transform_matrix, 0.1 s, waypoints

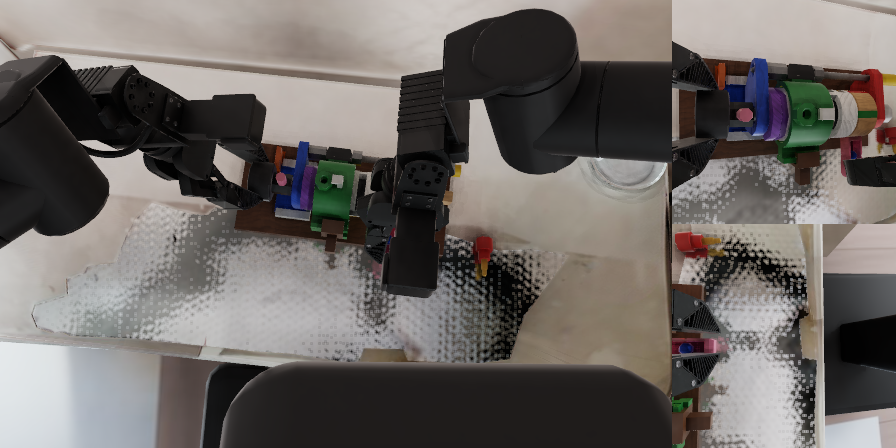R 273 -12 71, -27 2 -96, 4 100 1, 20. L 347 156 68, -2 -46 -89, -100 4 0, 44. Camera 135 36 855, 21 2 -98, 9 -100 0
right matrix: -0.961 0.035 -0.275 0.273 0.032 0.999 0.016 -0.012 0.275 0.007 -0.961 0.071; gripper: 0.020
left matrix: -0.036 -0.999 -0.016 0.347 -0.885 0.040 -0.465 0.156 0.465 -0.003 -0.885 0.068; gripper: 0.044

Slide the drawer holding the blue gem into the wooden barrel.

right matrix: -0.967 0.052 -0.251 0.291 0.049 0.999 0.017 -0.013 0.252 0.005 -0.968 0.072; gripper: 0.000
left matrix: -0.042 -0.999 -0.025 0.345 -0.881 0.049 -0.470 0.155 0.471 0.002 -0.882 0.067; gripper: 0.000
